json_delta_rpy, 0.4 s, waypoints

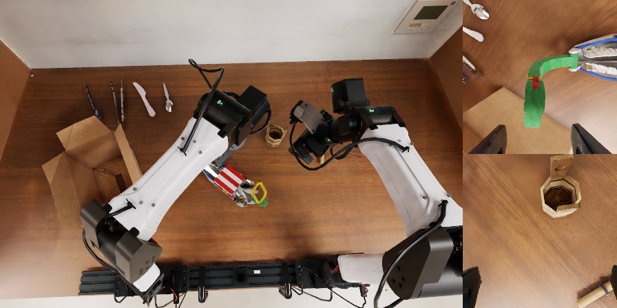R 351 -179 164, 27 32 -91, 74 -67 -1, 93. L 325 90 222, 32 36 -88, -62 -62 -48, 45. Camera 67 31 793, 36 -2 -93, -3 -100 0

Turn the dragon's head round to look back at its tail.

{"left": {"position": {"x": 22.9, "y": 21.0, "z": -46.6}, "rotation": {"roll": 2.5, "pitch": 2.0, "yaw": -4.2}, "grip": 0.38}}
